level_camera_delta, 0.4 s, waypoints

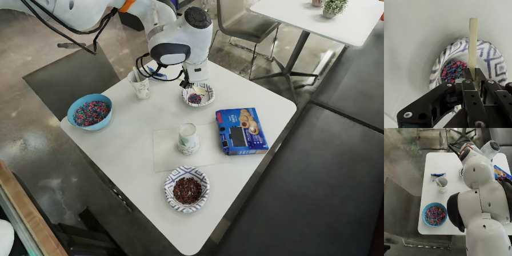R -11 548 603, -7 94 34, 56 -24 79, 10. Camera 650, -1 82 57, 100 1 0

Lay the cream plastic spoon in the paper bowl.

R512543526499500504490
